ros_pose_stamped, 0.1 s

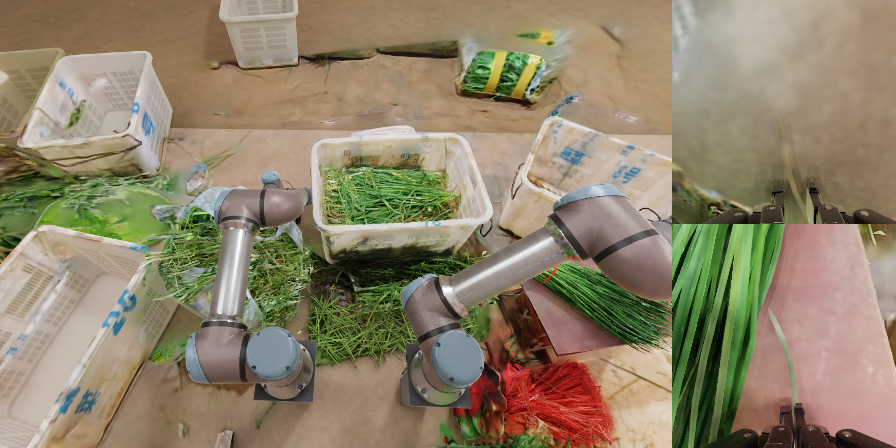R 364 -874 337, 0 0 -100, 100 -5 0, 3. L 681 297 18, -35 -28 -89, 63 -78 0, 19. Camera -174 49 1438, 54 3 -84, 3 -100 -1
right_pose: {position: {x: 0.3637, y: -0.8739, z: 0.3369}, orientation: {x: -0.725, y: -0.689, z: 0.001, w: 0.000}}
right_gripper: {position: 0.0035}
left_pose: {position: {x: 0.6810, y: 0.2968, z: 0.0176}, orientation: {x: 0.917, y: 0.324, z: -0.218, w: 0.076}}
left_gripper: {position: 0.0194}

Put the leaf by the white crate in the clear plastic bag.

right_pose: {position: {x: 0.3635, y: -0.8740, z: 0.3370}, orientation: {x: -0.725, y: -0.689, z: 0.001, w: 0.000}}
right_gripper: {position: 0.0030}
left_pose: {position: {x: 0.6802, y: 0.2969, z: 0.0155}, orientation: {x: 0.917, y: 0.323, z: -0.219, w: 0.076}}
left_gripper: {position: 0.0197}
